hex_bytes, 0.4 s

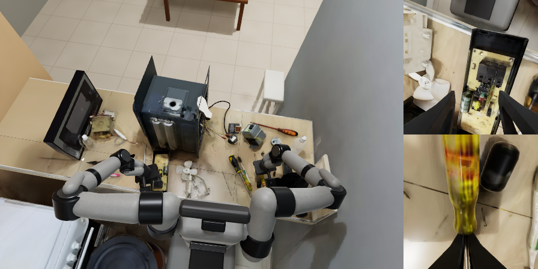R 329 1221 427, -1 100 0, -98 -1 -18, 4. L -196 1116 345, 32 94 -7, -93 31 -18, 42. Camera 1242, 2 89 46, 100 -2 0

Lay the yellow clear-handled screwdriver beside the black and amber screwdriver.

8328A659F71E84081AFFF97957D818A66855706872
